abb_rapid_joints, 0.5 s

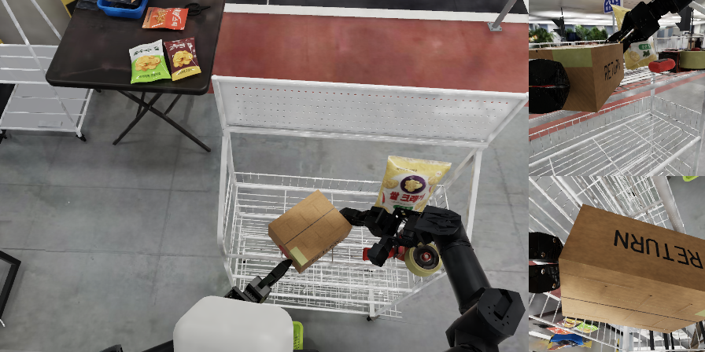R joints -50 -57 60 -61 44 -50 4, 527 -272 82, 41 66 -63, 32 54 78, 0. L joints -7 30 -65 -111 -72 24 -12, 370 -107 74, 69 -65 -32, -23 22 -95, 0. Camera 60 -40 1218, 47 1 -88, 2 -100 0
T_ROB_R: MoveAbsJ [-50.1,-56.9,60.3,-60.5,44.3,-50.5,4.0], vmax, fine, tool0;
T_ROB_R: g_MoveTo 0.0;
T_ROB_L: MoveAbsJ [-7.5,30.0,-65.3,-110.5,-72.1,24.4,-11.8], vmax, fine, tool0;
T_ROB_L: g_MoveTo 0.0;

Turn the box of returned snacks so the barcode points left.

T_ROB_R: MoveAbsJ [-59.4,-48.6,64.2,-43.9,55.9,-61.8,-6.4], vmax, fine, tool0;
T_ROB_L: MoveAbsJ [-7.2,30.1,-66.2,-111.0,-72.5,23.7,-11.2], vmax, fine, tool0;
